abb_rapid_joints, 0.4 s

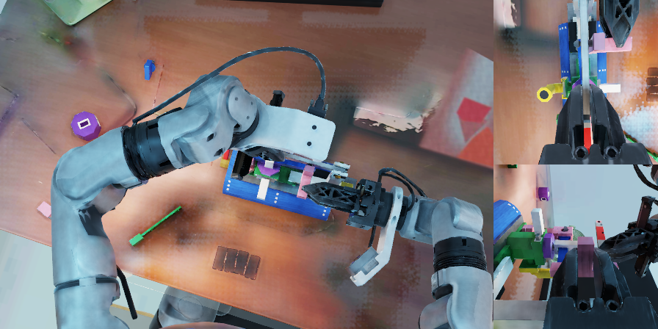R joints -49 -38 51 45 -89 -68 -68, 270 -40 131, -1 100 -2, 0 2 100, 13. L joints -82 40 -60 4 -24 59 -71, 303 12 160, 1 -45 -89, -100 0 -1, 6. Camera 97 3 961, 22 6 -97, 26 -96 0
T_ROB_R: MoveAbsJ [-49.2,-38.2,50.8,45.3,-88.7,-67.8,-68.2], vmax, fine, tool0;
T_ROB_R: g_MoveTo 13.4;
T_ROB_L: MoveAbsJ [-81.9,40.3,-59.8,4.5,-24.2,58.9,-70.8], vmax, fine, tool0;
T_ROB_L: g_MoveTo 5.9;

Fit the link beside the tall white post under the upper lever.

T_ROB_R: MoveAbsJ [-51.9,-36.3,52.9,50.2,-92.0,-67.4,-73.0], vmax, fine, tool0;
T_ROB_R: g_MoveTo 0.0;
T_ROB_L: MoveAbsJ [-81.9,40.4,-59.7,4.4,-24.2,58.9,-70.7], vmax, fine, tool0;
T_ROB_L: g_MoveTo 0.0;
